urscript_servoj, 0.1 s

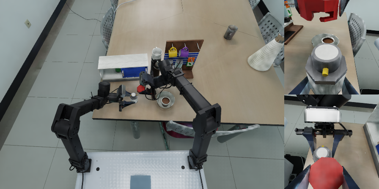R joints 21 107 97 -49 -49 -55, 365 -23 202, 1 82 -57, 100 -1 1, 44. L joints -18 109 59 13 66 35, 351 28 115, 3 -97 -23, -100 -4 1, 44. Camera -88 -31 921, 50 0 -87, -3 -100 -2
servoj([0.3722, 1.8741, 1.6866, -0.8619, -0.8471, -0.9642]) # right
rq_move(127) # right
servoj([-0.3123, 1.8945, 1.0368, 0.2283, 1.1572, 0.6080]) # left
rq_move(127) # left

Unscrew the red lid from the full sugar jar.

servoj([0.3543, 1.9345, 1.5983, -0.6481, -0.8061, -0.8636]) # right
rq_move(160) # right
servoj([-0.2271, 1.8160, 0.8382, 0.4565, 1.1038, 0.4997]) # left
rq_move(161) # left
